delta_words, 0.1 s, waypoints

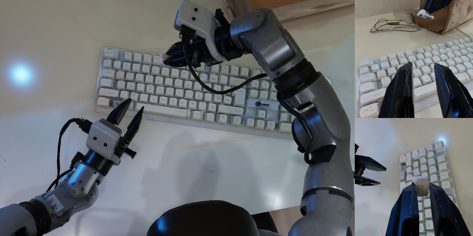R -12 838 246, -81 58 -8, 19 39 90, 13. L -78 872 162, 51 16 85, 86 -3 -51, 22. Camera 953, 0 99 16, 100 0 0

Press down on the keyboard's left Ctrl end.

R left 15 down 15 away 5 tipaway 6 ccw 1 tipright 5 close 13 L left 18 down 12 tipnear 8 ccw 1 tipright 6 close 1
